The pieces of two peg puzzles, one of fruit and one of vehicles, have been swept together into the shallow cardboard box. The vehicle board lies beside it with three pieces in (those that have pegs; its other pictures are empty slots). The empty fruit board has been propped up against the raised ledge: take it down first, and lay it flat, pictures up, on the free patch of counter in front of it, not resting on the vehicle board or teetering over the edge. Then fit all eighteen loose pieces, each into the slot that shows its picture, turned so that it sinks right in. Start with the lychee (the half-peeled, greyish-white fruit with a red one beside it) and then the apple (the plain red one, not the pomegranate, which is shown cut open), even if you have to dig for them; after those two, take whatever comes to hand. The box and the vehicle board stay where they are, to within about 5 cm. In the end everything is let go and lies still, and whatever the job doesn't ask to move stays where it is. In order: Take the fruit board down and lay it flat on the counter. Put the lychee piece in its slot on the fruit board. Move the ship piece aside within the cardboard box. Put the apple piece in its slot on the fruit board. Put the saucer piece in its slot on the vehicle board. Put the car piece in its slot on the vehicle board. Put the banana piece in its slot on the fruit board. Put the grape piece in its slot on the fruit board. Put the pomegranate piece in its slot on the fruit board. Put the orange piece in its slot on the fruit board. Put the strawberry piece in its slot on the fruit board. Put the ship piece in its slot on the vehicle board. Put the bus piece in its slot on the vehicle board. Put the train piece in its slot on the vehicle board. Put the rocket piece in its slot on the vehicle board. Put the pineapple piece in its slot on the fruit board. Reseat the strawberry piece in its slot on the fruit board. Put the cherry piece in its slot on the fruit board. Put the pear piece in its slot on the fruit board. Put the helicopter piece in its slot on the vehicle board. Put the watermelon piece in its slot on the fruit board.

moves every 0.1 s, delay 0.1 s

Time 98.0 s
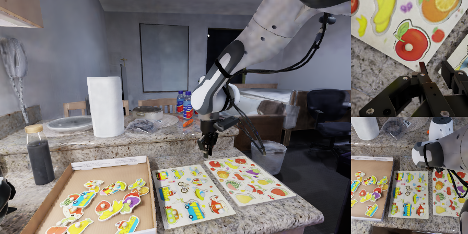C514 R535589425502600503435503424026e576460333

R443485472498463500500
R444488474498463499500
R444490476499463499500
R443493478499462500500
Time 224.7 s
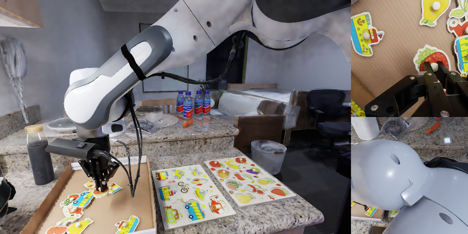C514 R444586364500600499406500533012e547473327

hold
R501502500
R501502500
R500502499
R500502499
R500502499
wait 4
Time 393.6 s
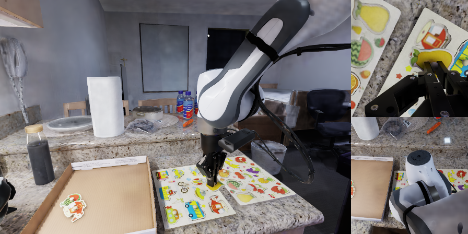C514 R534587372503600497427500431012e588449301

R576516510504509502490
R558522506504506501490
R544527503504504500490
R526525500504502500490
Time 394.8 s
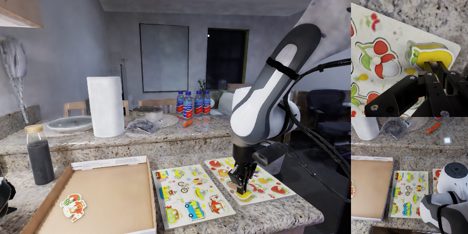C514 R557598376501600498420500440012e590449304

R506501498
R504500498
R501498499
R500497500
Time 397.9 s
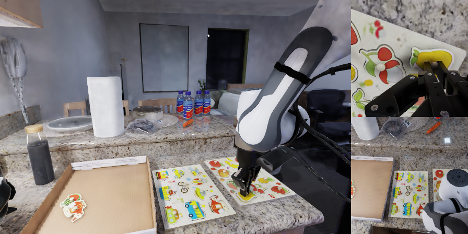C514 R560599375501600503419502442012e591449303

R499505501
R499505502
R499504502
R499503502
R499503502
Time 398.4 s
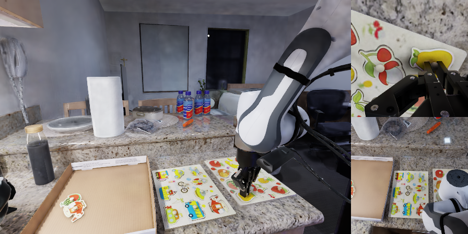C514 R560600375501600503419502442012e591449304

R499503502
R499502502
hold
hold
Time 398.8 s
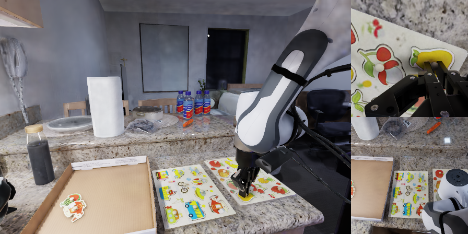C514 R559601376501600502419502442012e590449305

hold
hold
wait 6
R500499499501500500515
R500499499501500500515
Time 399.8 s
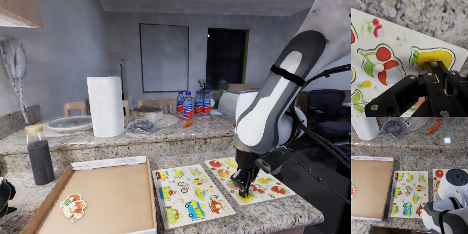C514 R559601376501600502419502442012e590449305

R500499499501500500515
R501499498500500500506
hold
hold
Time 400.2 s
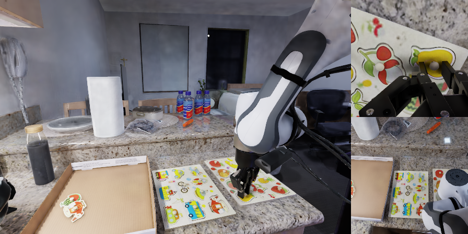C514 R559601376501600502419503442027e590449305

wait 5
R500492499
R500485500
R495474499
R491465497499502500500
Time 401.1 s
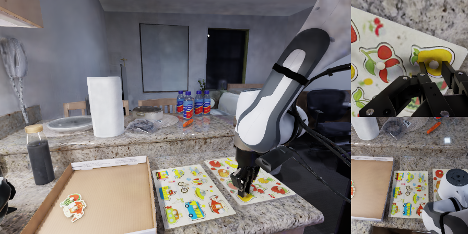C514 R559599376501600503419503442027e591449303

R471462495499505500500
R451462494499509501500
R430470492499512501500
R418478491498514501500
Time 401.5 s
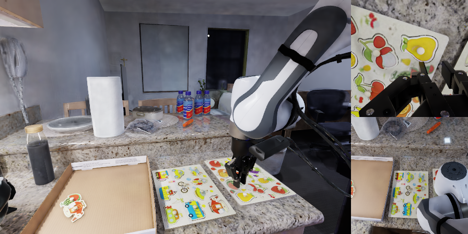C514 R552589375502600505416504446027e593448295

R413488490497516501500
R410495491496517501500
R409502493495517501500
R408507494495517501500
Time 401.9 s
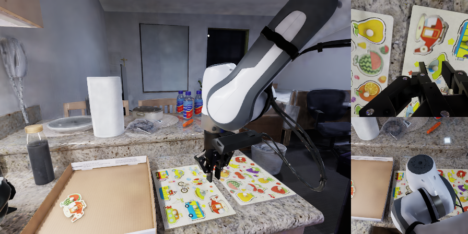C514 R528583372501600507409504459027e589448295

R407510495494517500500
R408512496495517499500
R407512497495517499500
R407513497495517499500
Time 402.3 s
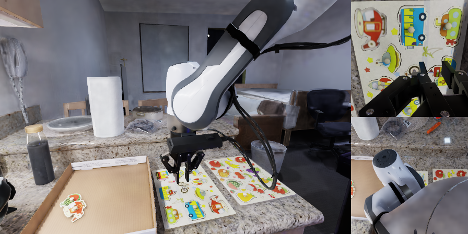C514 R503582369499600507403501475027e580450305

R407513497495517499500
R407514498496517498500
R406515498496517498500
R406515498496517498500
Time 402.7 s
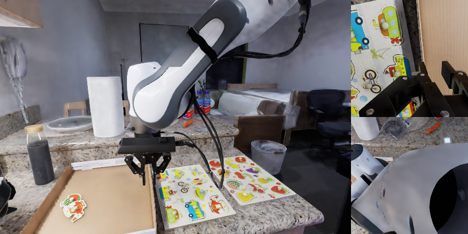C514 R477582367498600506400499492027e568456316

R406516498497517498500
R407517500497517497500
R412518501498516497500
R415519502498515497500
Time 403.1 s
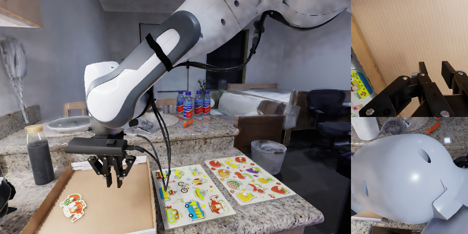C514 R451582364498600504400497508027e555466324

R427519503498513497500
R437519504498511497500
R454518505499508497500
R466517505499506497500
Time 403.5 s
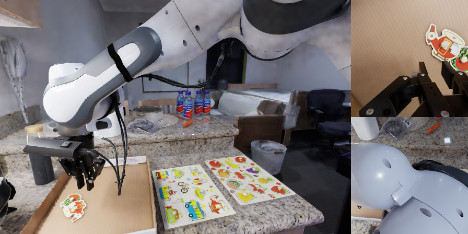C514 R431583362498600503402497521027e542478327

R479516505500504497500
R488514505500502497500
R493513504500501497500
R496512503500501496500
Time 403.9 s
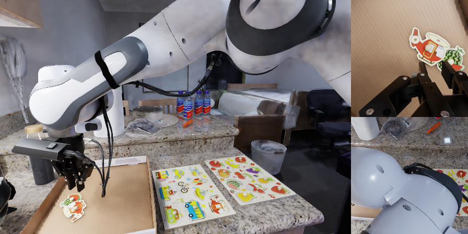C514 R425584363498600503403497525027e537485328

R498512502500500496500
R498513501500500497500
R496512501
R497508501
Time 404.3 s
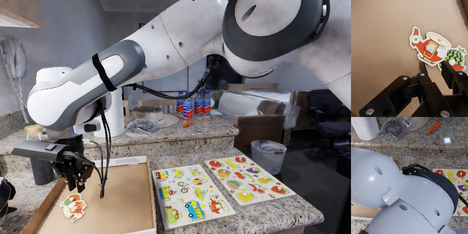C514 R425586363500600502403499525027e536486328

R498503502
R499498502
R500496501
R501497500
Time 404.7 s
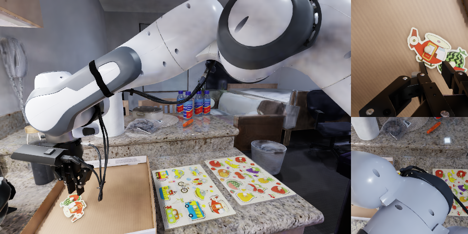C514 R424588364501600502403500525027e534489328

R502498499
R502499498
R502500498
R502500498
R502500499
R502500499
R502500499
R502505496
R502509494501500501500
R501520490
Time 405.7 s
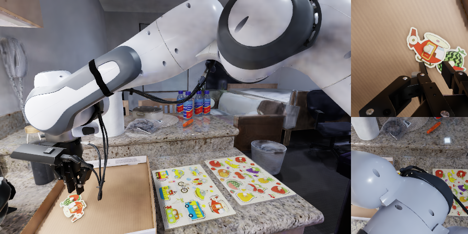C514 R424588363501600502403500525027e534489328

R500528489502500503500
R499531492502501503500
R498530497502501503500
R497523501502501503500
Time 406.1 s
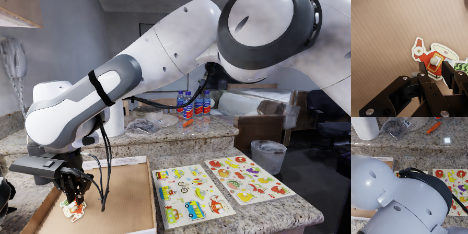C514 R425595360501600503403500524027e534489327

R495517503502501503500
R495511503
R494506503
R495505502
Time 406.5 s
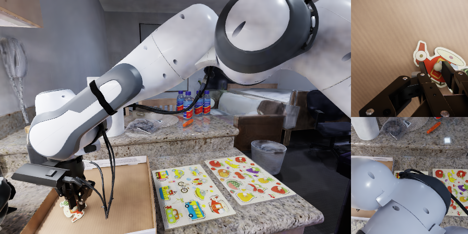C514 R426599360500600503403499524027e533490328

R494504502
R494504502
R494504502
R496504502
R497504501
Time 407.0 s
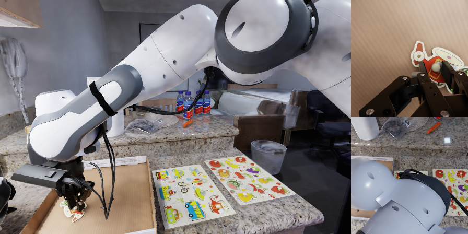C514 R425600360499600504403498525027e533490328

R499502501
hold
hold
hold
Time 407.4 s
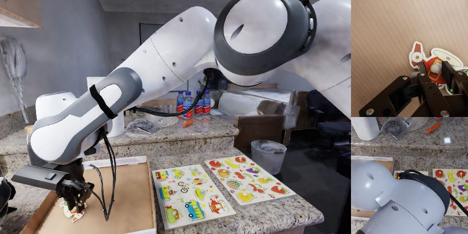C514 R424601360498600505403497525027e533491328

hold
R500499500500500500473
R500499500500500500473
R500499500500500500476
R500499500500500500487
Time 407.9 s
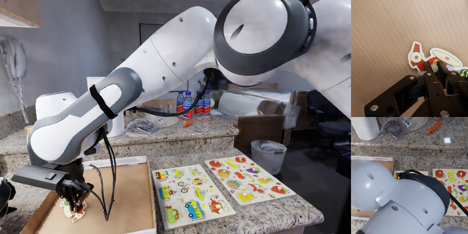C514 R424601360498600505403497525012e533491328

R500499500500500499487
R500499500500500499487
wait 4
R501495500
R501492500
R501482500499500499490
R502473499
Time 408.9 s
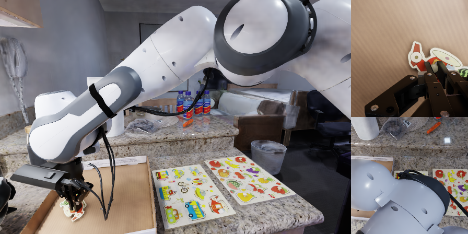C514 R424600361498600505403497525012e533490327

R502464498496500499490
R502459496494500498490
R502466494493499498490
R501474493493498499490
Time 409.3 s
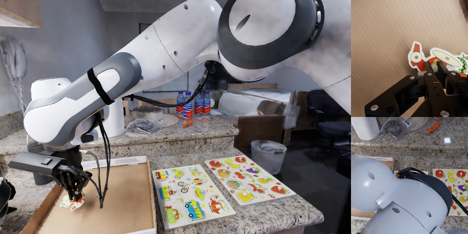C514 R424590362500600505404499526012e534488327

R501487494494498500490
R501495494494498500490
R502499494495498500490
R501499494495498501490
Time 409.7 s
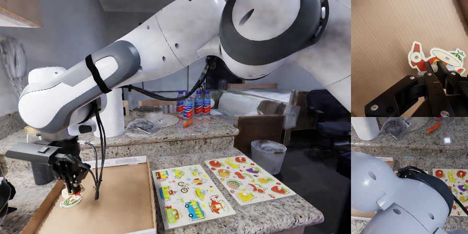C514 R424586362501600504404500527012e534487326

R500499494495498501490
R500499494495498501490
R501499496496498501490
R501500498497499500490
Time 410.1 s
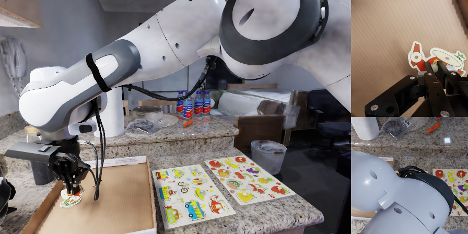C514 R424586361501600501403501526012e534487327

hold
hold
hold
hold
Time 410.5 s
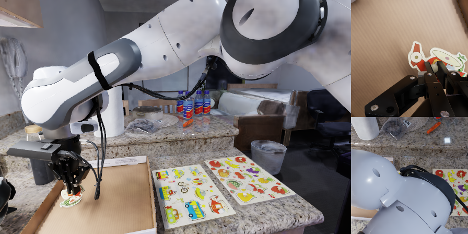C514 R425585360501600499403501525012e535487327

hold
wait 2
R504501501500497500490
R508500501500494500490
R522500502500485500490
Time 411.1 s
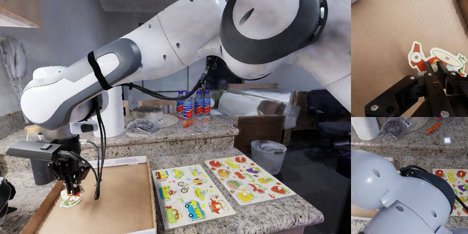C514 R425585360501600499403501524012e535487328

R535500502501478500490
R551499502501470501490
R562497503502465501490
R570495502503461501490
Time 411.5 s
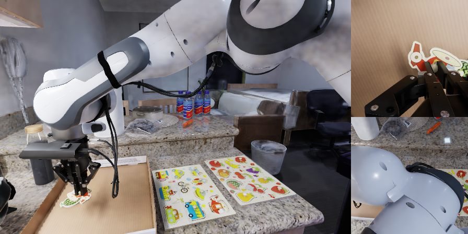C514 R431587361502600496400502502012e539483329

R574495502504460501490
R576495501504459501490
R577496500505459501490
R577497500505458501490
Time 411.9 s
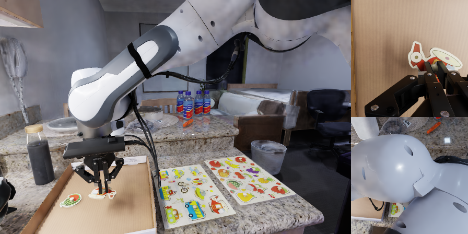C514 R448586362502600495407500462012e550472329

R576497501505458502490
R576497501505459502490
R575497500504459502490
R575496499504459501490
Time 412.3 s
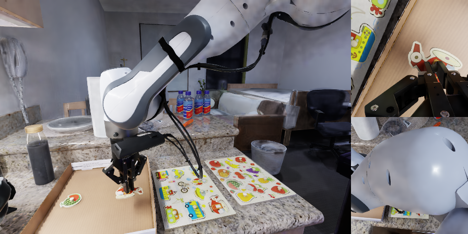C514 R467586363503600497431500427012e562462325

R574496499503459501490
R573496499504460501490
R573496499504460502490
R573496500504460502490
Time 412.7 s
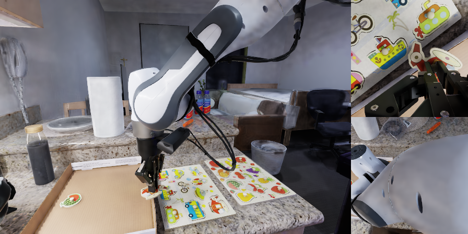C514 R486586364503600497467498405012e571456318

R573497500504460502490
R573498501505460501490
R572500502505460501490
R572503503505460502490
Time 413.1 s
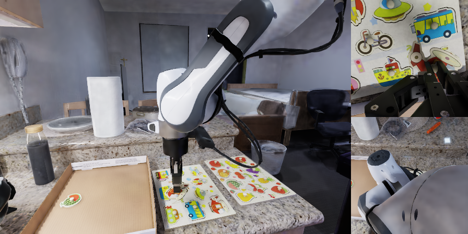C514 R504587363503600497509497400012e578451308

R571506504505460502490
R567511504505463502490
R562515503505466501490
R547520501504474501490
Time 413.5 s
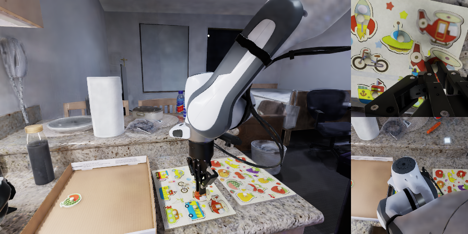C514 R523590365504600498547497412012e583449301

R535525500504481502490
R521523500504488502490
R512520500504493501490
R507514501503496501490
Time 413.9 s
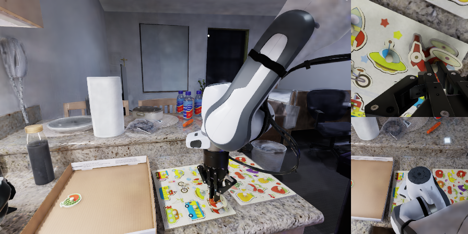C514 R532596364503600499563498422012e584449301

R505508503503498501490
R505504504503499501490
R506502504504499501490
R506501505504499501490
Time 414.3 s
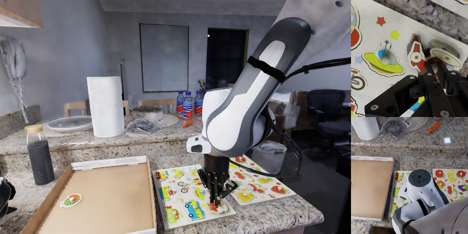C514 R532599364503600499564497423012e584449303

R506501504504499501490
R506501503
R505501501
R503500500
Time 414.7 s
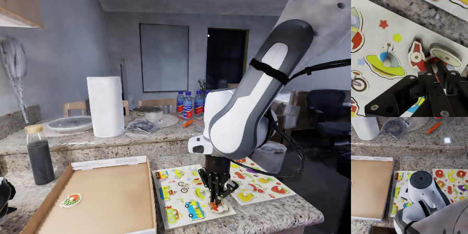C514 R533599365502600502565500424012e584449303

hold
R501498500
R500498500
R500498500
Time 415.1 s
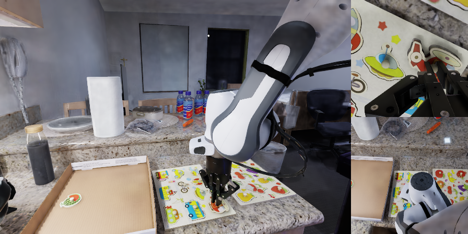C514 R534599365502600502565500424012e584449303

hold
hold
hold
hold
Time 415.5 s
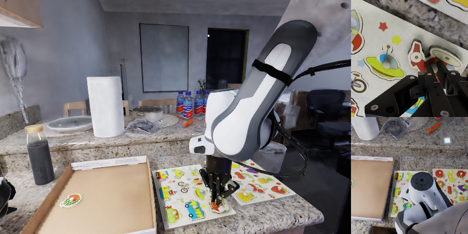C514 R534599365502600503565501424012e584449303

hold
hold
R500499500499500501490
hold
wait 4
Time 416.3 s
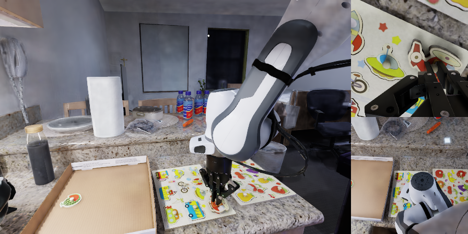C514 R534599365502600503564501423012e584449303

hold
hold
hold
hold
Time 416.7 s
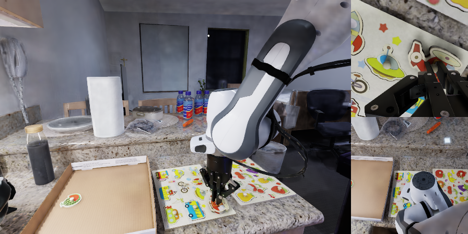C514 R534599365501600502565501424012e584449303

hold
R500500499500500501490
R501501499
hold
